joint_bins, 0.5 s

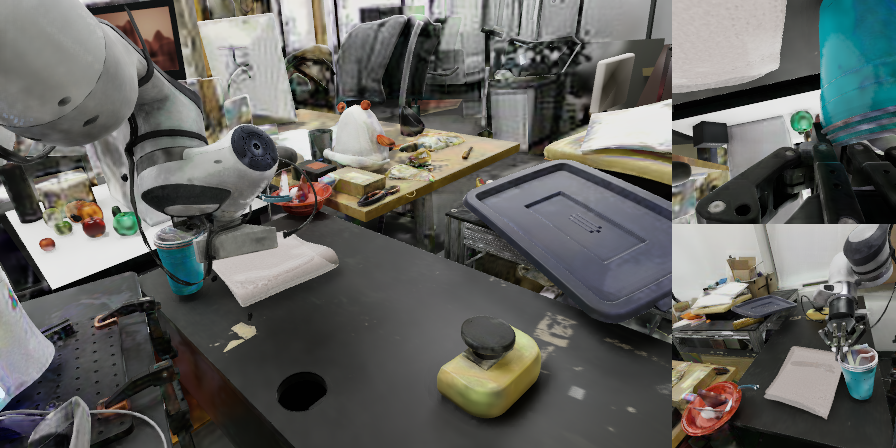R joints -91 56 71 -157 -13 148 -94, 333 156 130, -16 78 -60, -98 -8 17, 8. Camera 224 -651 477, 41 81 -43, 87 -49 -9

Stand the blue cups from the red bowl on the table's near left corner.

128 128 128 128 128 128 128 0
